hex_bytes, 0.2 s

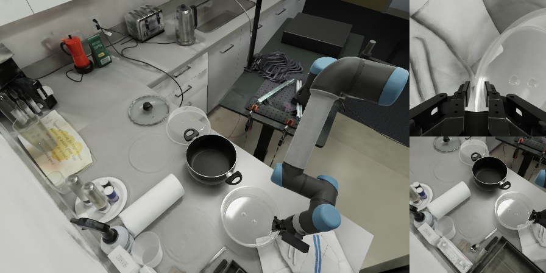R 297 997 288, -28 95 13, -86 -31 42, 22. Camera 1048, 0 79 61, 100 0 0

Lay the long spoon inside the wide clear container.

7F37FD798800800800BDC
